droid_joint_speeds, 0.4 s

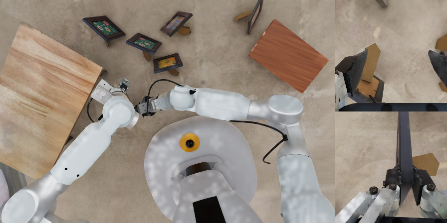R joints -20 70 -54 78 33 -15 -26, 331 206 202, -5 80 -60, 99 -3 -11, 13. L joints -10 -42 66 -103 -143 -9 -75, 458 223 284, 22 18 -96, 56 -83 -2, 77. Camera 467 -19 1162, -20 8 -98, -31 -95 -1

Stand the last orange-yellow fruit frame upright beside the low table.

[-0.06, 0.26, 0.10, -0.51, 0.18, 0.00, -0.34, 1.00, -0.12, 0.00, 0.15, 0.00, -0.08, -0.04, 0.07, 0.19]
